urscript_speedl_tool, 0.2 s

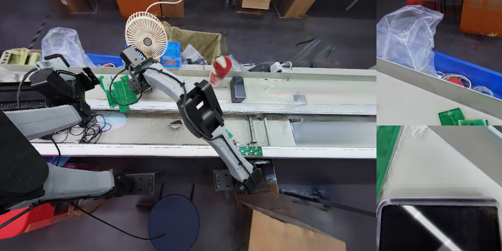R -216 533 403, -36 83 42, 75 -1 66, 85. L -439 412 353, -42 26 87, 90 0 44, 98. Camera 559, 3 95 32, 100 -3 0

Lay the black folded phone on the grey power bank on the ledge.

speedl(in_tool([-0.061, 0.014, -0.184, -0.10, -0.01, 0.20]), a=5) # right
rq_move(75) # right
speedl(in_tool([0.000, 0.000, 0.000, 0.00, 0.00, 0.00]), a=5) # left
rq_move(0) # left
